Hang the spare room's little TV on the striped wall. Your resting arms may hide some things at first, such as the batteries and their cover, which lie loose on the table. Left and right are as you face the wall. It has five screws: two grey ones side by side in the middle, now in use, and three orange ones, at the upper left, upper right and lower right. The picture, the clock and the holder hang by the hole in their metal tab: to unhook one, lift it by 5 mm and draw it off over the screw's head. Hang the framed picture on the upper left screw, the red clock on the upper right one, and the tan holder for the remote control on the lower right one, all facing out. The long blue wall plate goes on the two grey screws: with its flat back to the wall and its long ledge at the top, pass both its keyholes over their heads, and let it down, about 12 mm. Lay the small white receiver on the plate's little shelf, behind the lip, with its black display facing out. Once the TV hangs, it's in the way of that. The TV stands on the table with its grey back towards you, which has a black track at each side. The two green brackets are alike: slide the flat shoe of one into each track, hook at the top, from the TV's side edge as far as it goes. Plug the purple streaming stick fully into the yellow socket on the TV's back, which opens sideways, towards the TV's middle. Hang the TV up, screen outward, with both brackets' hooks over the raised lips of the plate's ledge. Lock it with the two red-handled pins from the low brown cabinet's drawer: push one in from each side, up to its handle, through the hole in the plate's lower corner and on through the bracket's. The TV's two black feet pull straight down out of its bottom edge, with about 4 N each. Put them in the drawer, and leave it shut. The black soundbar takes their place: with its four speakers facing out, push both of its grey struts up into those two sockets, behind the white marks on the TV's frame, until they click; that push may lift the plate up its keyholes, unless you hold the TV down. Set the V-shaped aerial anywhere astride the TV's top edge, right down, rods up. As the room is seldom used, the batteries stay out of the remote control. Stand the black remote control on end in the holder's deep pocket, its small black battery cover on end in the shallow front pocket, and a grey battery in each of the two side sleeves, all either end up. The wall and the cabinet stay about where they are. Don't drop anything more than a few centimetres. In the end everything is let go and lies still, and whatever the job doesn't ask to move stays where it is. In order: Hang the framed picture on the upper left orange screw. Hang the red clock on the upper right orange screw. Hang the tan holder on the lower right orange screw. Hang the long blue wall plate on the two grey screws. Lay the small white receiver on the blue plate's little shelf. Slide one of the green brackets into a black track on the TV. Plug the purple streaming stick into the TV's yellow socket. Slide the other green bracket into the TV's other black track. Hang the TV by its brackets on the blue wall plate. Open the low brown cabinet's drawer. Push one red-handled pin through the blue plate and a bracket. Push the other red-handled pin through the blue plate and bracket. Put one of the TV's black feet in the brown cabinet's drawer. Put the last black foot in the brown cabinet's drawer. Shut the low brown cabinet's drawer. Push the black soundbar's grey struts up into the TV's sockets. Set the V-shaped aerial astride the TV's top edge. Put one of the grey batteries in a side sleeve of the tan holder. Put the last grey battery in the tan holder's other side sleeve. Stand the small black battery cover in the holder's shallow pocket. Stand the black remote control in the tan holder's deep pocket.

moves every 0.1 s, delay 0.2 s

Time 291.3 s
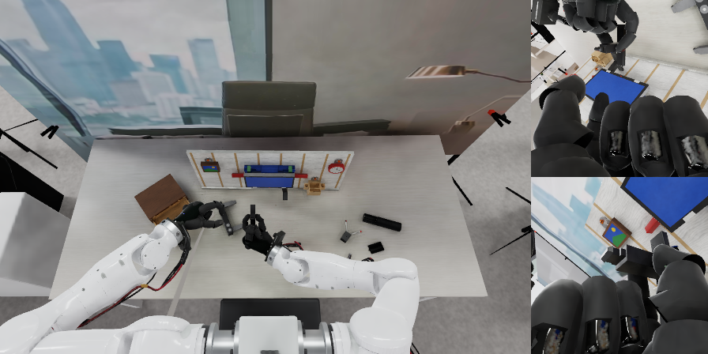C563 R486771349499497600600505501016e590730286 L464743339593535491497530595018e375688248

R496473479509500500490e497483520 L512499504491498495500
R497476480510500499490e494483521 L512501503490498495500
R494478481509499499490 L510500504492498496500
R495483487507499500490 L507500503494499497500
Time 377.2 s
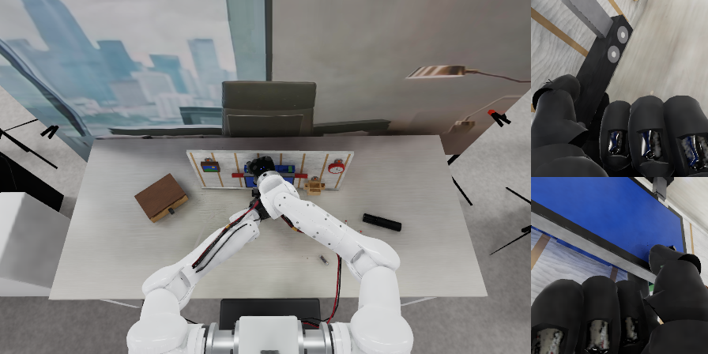C563 R490753381466594507497507400012e574728298 L500795382549496587501600504020e427739282

R501502500 L498495501
R501502500 L499495501
R501502500 L499493500
R501502500 L500494501
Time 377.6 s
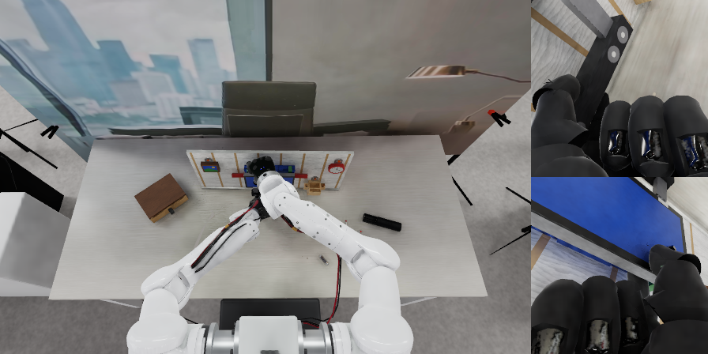C563 R490753381466594507497507400012e574728298 L500793382549497587500600504020e427739282

R501502500 L500493501
R501502500 L500492501
R501502500 L500493501
R501502499 L499496501
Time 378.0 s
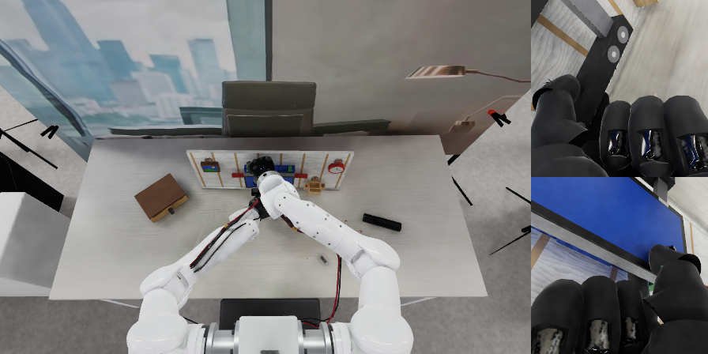C563 R490753381466594507497507400012e574728298 L500791382549497587500600503020e426739282

R501502499 L500500500
R501502499
R501502499
R501502500
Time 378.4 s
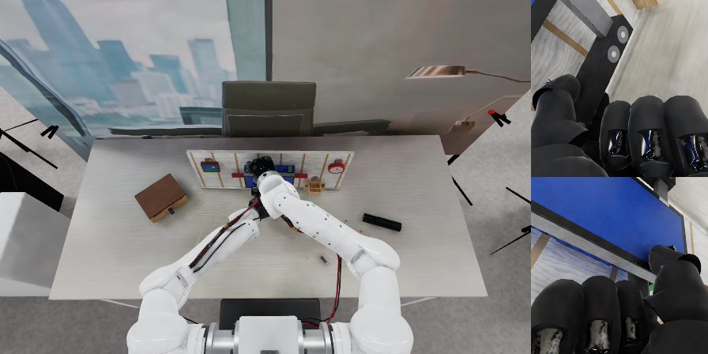C563 R490753381466594507497507400012e574728298 L500791382549497587500600504020e426739282

R501502500
R501502499 L500500500500500500516
L500500500499500500516
L500499500499500500512
hold
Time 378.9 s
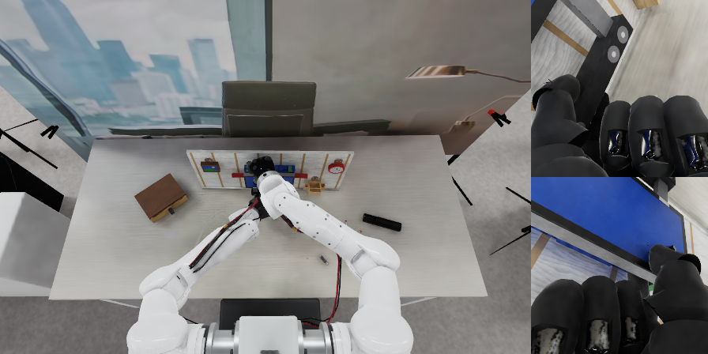C563 R490753381466594508497507400012e574728298 L500791382549497587500600504025e426739282

hold
hold
hold
hold
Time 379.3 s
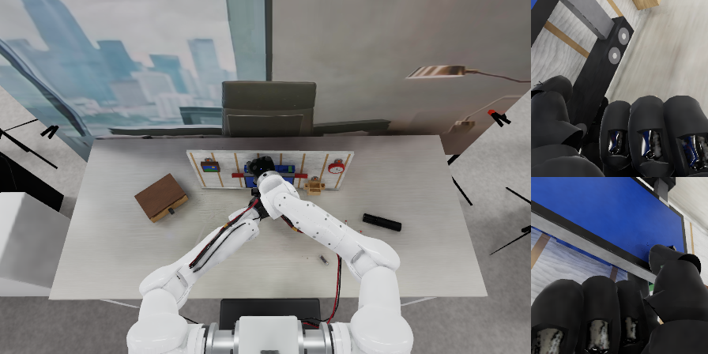C563 R490753381466594508497507400012e574728298 L500791382549497587500600503031e425739281

hold
L499501493
L499501488
L499502489
L499503490
L499503490
L499503490
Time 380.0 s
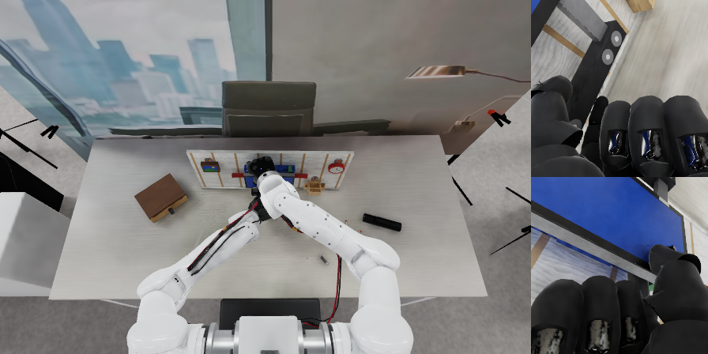C563 R490753381466594508497507400012e574728298 L500790379549497587501600503031e424739280

L499503490
L499503490
L499503490
L499503492
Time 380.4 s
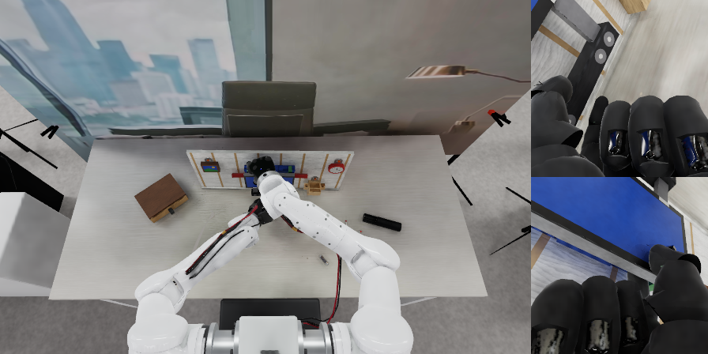C563 R490753381466594508497507400012e574728298 L500790375549497587501600503031e422740278

L500503495
L500503498
L499503498
L499503498
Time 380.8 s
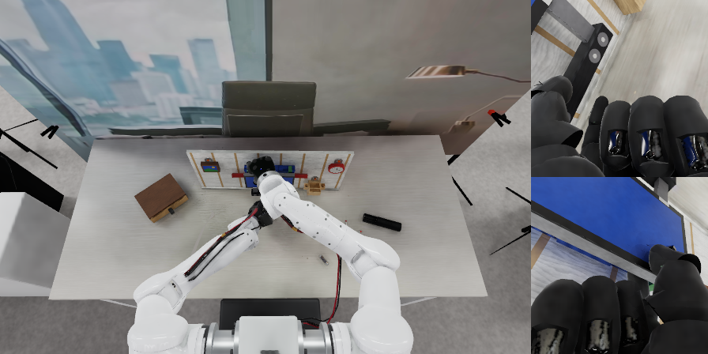C563 R490753381466594508497507400012e574728298 L500791374549497587501600503031e422740277

L500502498
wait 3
R500502500499500500516
R500502500499500500516
R501502500499500500510
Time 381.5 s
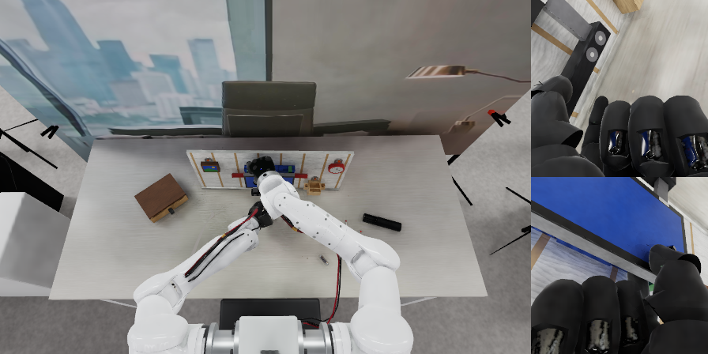C563 R490753381466594508497507400013e574728297 L500791373549497587500600503031e422740277

R499497500
R499497500
R499497501
R499498501
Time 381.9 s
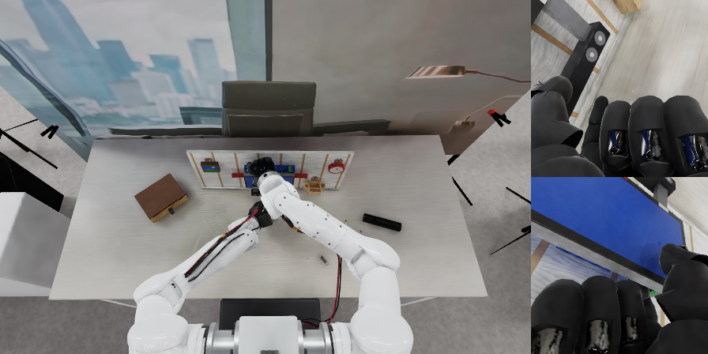C563 R490754380466594506497506400023e575728297 L500791373549497587500600503031e422740277

R499498501
R500498501
R500493500
R500488500
R500481499
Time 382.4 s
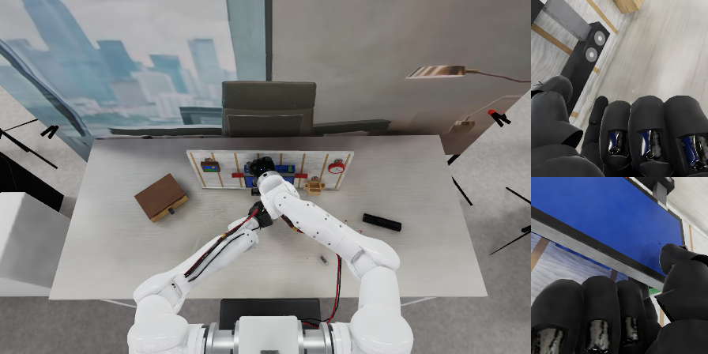C563 R490753380466594506497506400023e574728298 L500791373549497587500600503031e422740277

R500477499
R500484500
R500494501
hold
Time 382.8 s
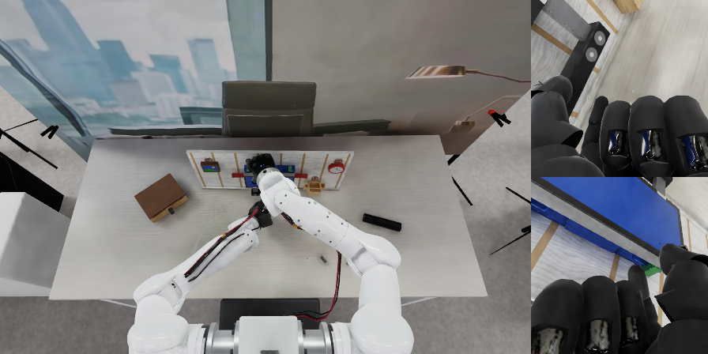C563 R490747380466594506498506400023e575726299 L500791373549497587500600503031e421740277

hold
R508492496500498500507 L495491492504503504500
R515483493499496500507 L490481484507506507500
R525480492499494501500 L488477478507507508500
R530481490499492501500 L488476477508507508500
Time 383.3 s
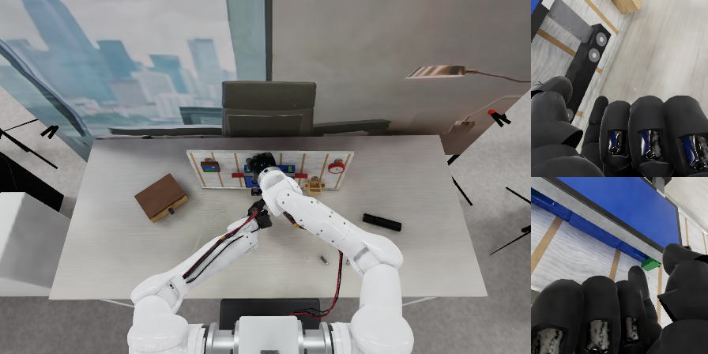C563 R491744379465594505500505400027e577725299 L498788371551496586497600507031e419739276

R529487491499493501500 L491480480507507507500
R530496490499492501500 L491482481506506507500
R534504487498490501500 L490479480506507508500
R537507487497491501500 L490479480506507508500
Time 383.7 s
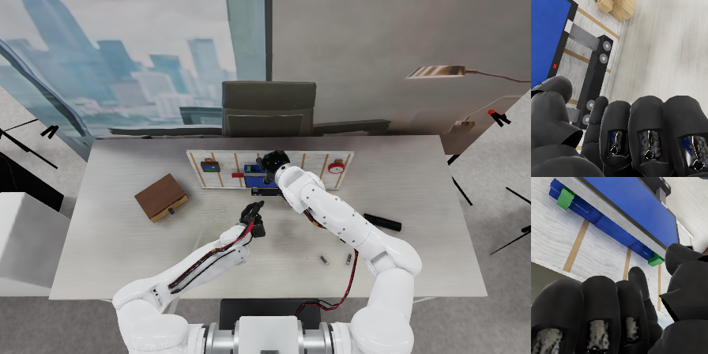C563 R501737374463593498512503401029e588723295 L494779363559493580487597519031e409736272

R536513488497492501500 L489479481507507507500
R534518488497491501500 L489479480507507507500
R533521487496491501500 L489480479507507508500
R533523489496492501500 L489481481507507508500
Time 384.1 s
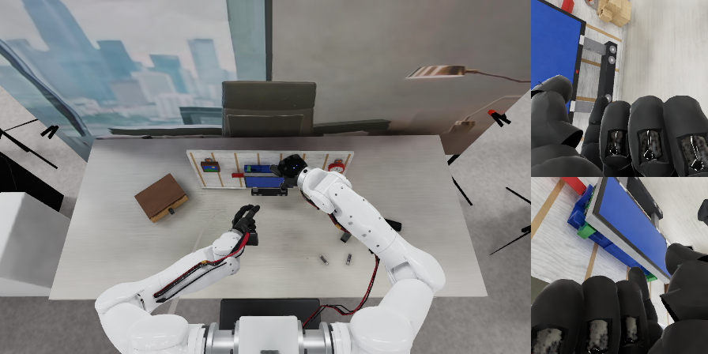C563 R514741368461591488530500405029e601721286 L489769355569492572477592531031e399729268

R532526489496492501500 L489482482507506508500e483487486
R531526489496492501500 L489482483506506508500e484487485
R531526489496492501500 L490483484506506507500
R530526489497492501500 L489483487507507508500
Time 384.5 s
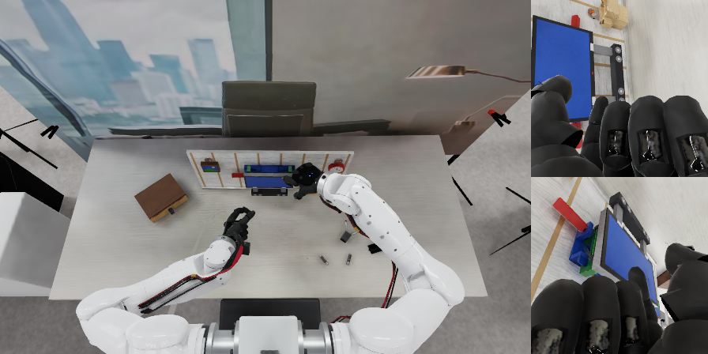C563 R524748363461590479541497409029e608719279 L485762348575493566471586542031e392724264

R529527489496492501500e506500488 L489486487507507508500
R529527489496492501500e504501490 L489487488507507508500
R528526489496492502500 L490488489507507508500
R528525489496492501500 L490488490507506508500
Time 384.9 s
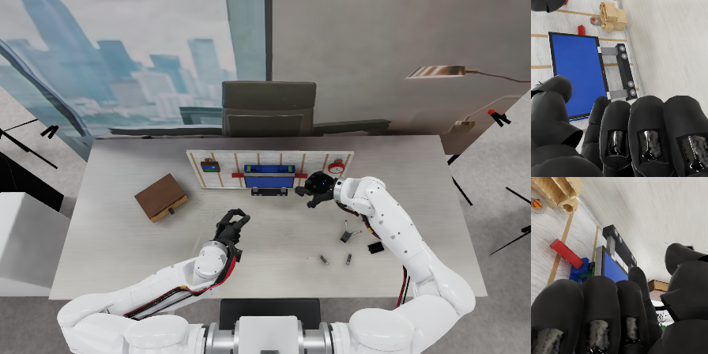C563 R536758358462587469555494417029e611717273 L480755342582496556466576555031e385715260

R528526489496493501500 L489489492506506508500
R527527488497492501500 L489490493506507508500
R527527488497492501500 L489491494507507508500e491482488
R525525489497493502500e505487506 L490492495507506507500e492483488
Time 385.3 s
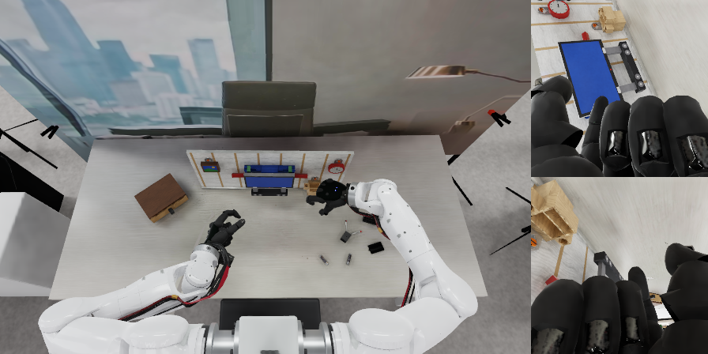C563 R546767354465586462565493424029e612717272 L477750339587499549464567565031e381708257

R525524489498494502500e511470514 L489494495507506507500
R531524489498494499500 L489493496507506508500
R533523492500495498500 L489496497506506508500
R531523492501496499500 L490495499507507508500
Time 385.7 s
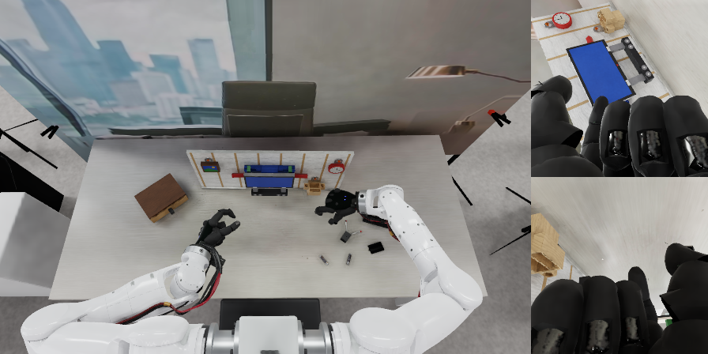C563 R556778348467583455574493433029e614712275 L472746336592505540464554576031e377699253

R528523491500496500500 L489496500507506508500
R526524490501498500500 L488497501507506508500
R525524491503499500500 L488498501508507509500
R522522491503499500500 L489499502507506508500
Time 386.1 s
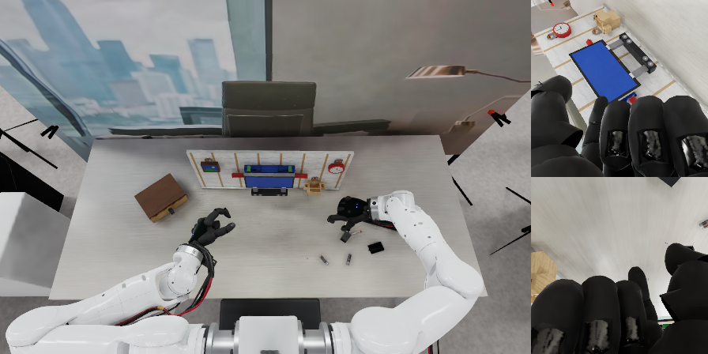C563 R567786345469584455578495437029e614709278 L469744336594511532467543584031e375693251

R520522491503501500500 L488498502507506509500
R519521492504502500500e500501500 L486497503509508511500
R513515492e500498502 L484496504511509511500
R506506496 L483495504511509511500
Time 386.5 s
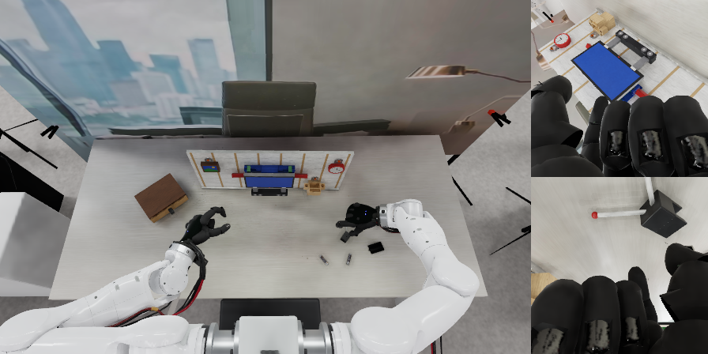C563 R576795342468587461577500437029e613710279 L465743336595521522473527592031e374687249

L483496504511509512500
L483495504511509512500
L483495504511509511500
L485496504510508510500
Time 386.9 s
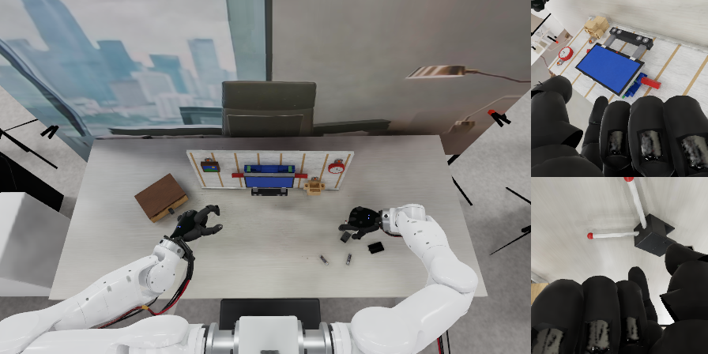C563 R577796341469587461577499437029e613710279 L459742336593534512484508598031e374681247

L489497504506504507500
L491497504505504506500
Re500494504 L492496503506505506500
Re500494505 L491496504506504506500
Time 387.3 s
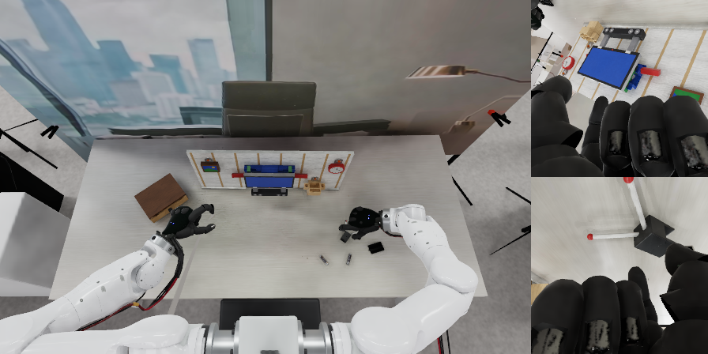C563 R577797341469587461577499437029e613709279 L455741336590542508493497600031e374678246

L493497503505503505500
L493497503505503505500
L492496503506504505500
L494497503504503503500
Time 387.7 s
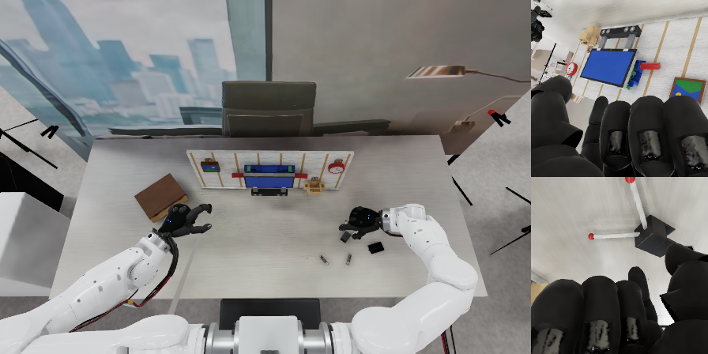C563 R577796341469587461577499437029e613708280 L453740336587549506500489599031e374676245

L497498503
L499498502
L499498502
L499499502
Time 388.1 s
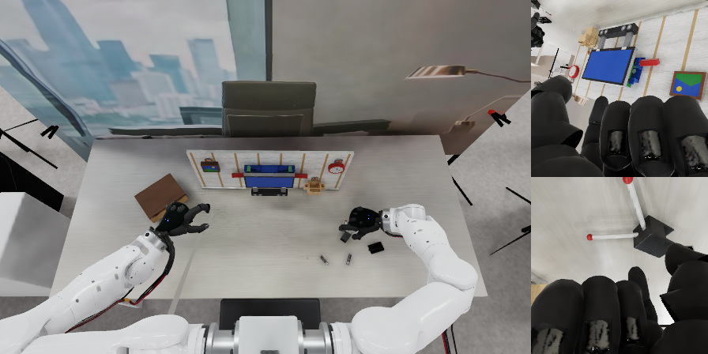C563 R577797341469587461577499437029e613708280 L451740337586551505503485599031e374676245

L499499502
hold
hold
hold
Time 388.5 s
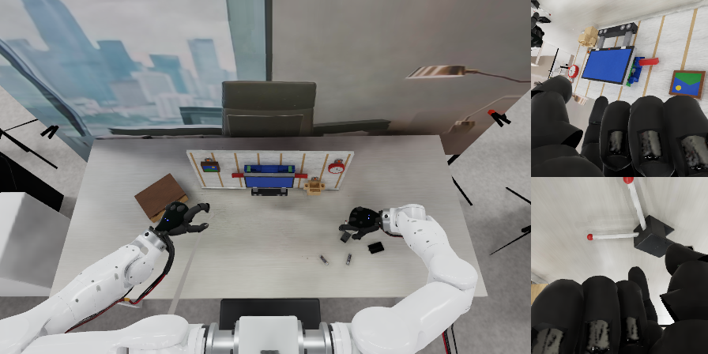C563 R577797341469587461577499437029e612709280 L451739337585552505503485599031e374676245

hold
R500505500
R500509500
R499512498500500501500
R499509498
R500508497
R500508498
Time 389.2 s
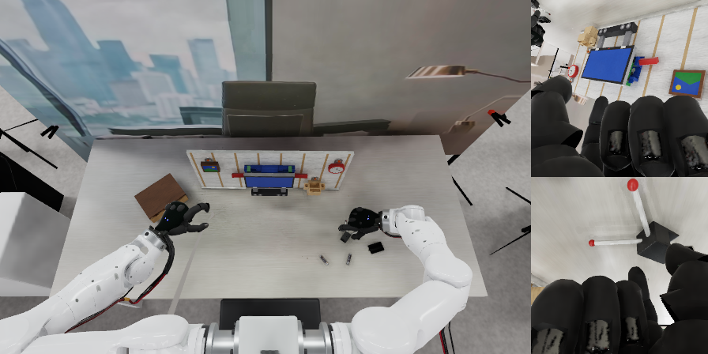C563 R577799341468587462577501436029e611710281 L451739337585552505503485599031e374676245

R500509498
R499509498
R499507498
R500504498
